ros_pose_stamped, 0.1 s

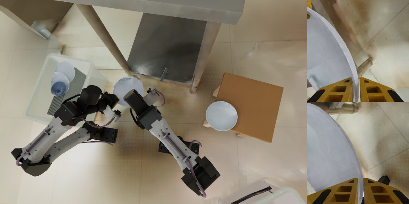R 184 -2 363, 37 45 -81, -51 -63 -58, 4. L 177 105 362, 44 -38 -82, -60 55 -58, 4. Camera 31 -214 1126, 21 17 -96, 17 -98 -14
right_pose: {position: {x: 0.1840, y: -0.0019, z: 0.3627}, orientation: {x: -0.898, y: 0.316, z: -0.106, w: 0.287}}
right_gripper: {position: 0.0038}
left_pose: {position: {x: 0.1767, y: 0.1048, z: 0.3617}, orientation: {x: -0.387, y: 0.871, z: -0.274, w: 0.129}}
left_gripper: {position: 0.0045}

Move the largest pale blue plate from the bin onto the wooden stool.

right_pose: {position: {x: 0.1851, y: -0.0010, z: 0.3646}, orientation: {x: -0.894, y: 0.324, z: -0.105, w: 0.292}}
right_gripper: {position: 0.0000}
left_gripper: {position: 0.0000}
